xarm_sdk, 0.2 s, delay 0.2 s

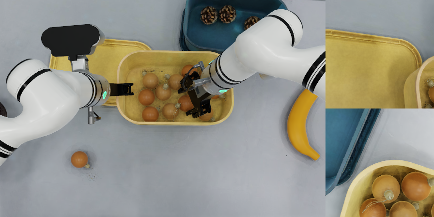R 382 -72 79, 1 25 -97, -94 -33 -10, 44. L 402 72 89, 30 -25 -92, -3 -97 25, 4. Camera 154 15 857, 26 -4 -96, -1 -100 4
right.set_servo_cartesian([382.3, -72.4, 78.9, -174.4, 13.4, -69.3])
right.set_gripper_position(608)
left.set_servo_cartesian([402.1, 71.8, 89.1, 164.8, -17.4, 2.9])
left.set_gripper_position(56)

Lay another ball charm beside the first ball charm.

right.set_servo_cartesian([380.7, -69.8, 67.1, -174.8, 13.2, -69.5])
right.set_gripper_position(205)
left.set_servo_cartesian([401.9, 71.4, 89.2, 164.8, -17.5, 2.9])
left.set_gripper_position(0)
